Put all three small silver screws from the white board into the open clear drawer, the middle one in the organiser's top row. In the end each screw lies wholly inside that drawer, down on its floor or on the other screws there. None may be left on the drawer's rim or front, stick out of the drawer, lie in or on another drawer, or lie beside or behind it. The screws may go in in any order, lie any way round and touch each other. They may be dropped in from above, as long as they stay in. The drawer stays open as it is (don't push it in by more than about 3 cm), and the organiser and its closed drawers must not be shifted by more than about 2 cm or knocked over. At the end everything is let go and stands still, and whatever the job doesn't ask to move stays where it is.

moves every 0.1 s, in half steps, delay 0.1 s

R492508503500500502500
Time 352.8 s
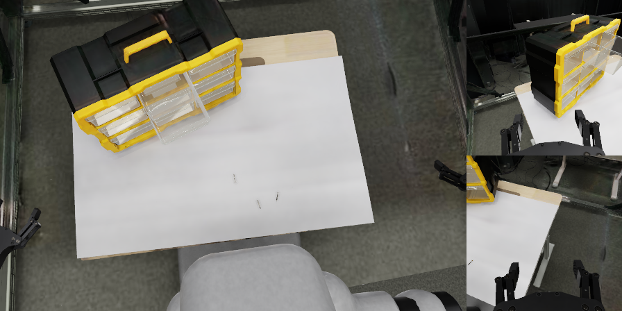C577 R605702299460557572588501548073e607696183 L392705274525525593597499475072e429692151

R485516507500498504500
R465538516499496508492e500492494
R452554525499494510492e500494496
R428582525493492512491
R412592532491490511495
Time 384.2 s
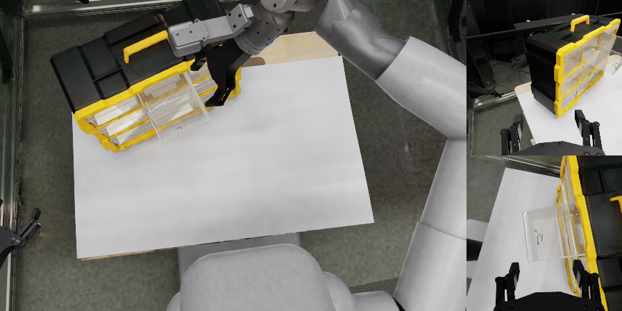C577 R480687327445581478463500593072e580637293 L392705274525525593597499475072e429692151

done
